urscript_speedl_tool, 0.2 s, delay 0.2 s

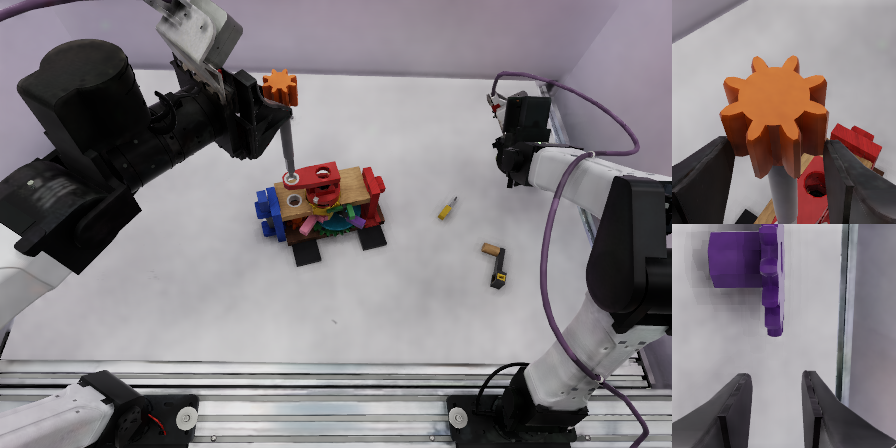R 426 627 453, 55 63 55, 75 -66 1, 22. L -67 341 341, 67 10 74, 74 0 -67, 40. Camera 704, 3 89 46, 100 -3 0

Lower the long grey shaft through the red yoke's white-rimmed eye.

speedl(in_tool([0.000, 0.000, 0.000, 0.00, 0.01, 0.02]), a=5) # right
rq_move(190) # right
speedl(in_tool([0.000, 0.000, 0.000, 0.00, 0.00, 0.00]), a=5) # left
rq_move(255) # left
